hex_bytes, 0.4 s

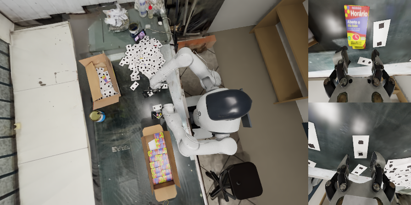R -15 1343 347, -12 99 -7, -55 0 83, 65. L 77 1323 117, -17 98 -2, -12 0 99, 67. Camera 1388, 0 99 17, 100 0 0

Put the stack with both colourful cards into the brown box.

8008008008008008007427EA7ED87B800800800648
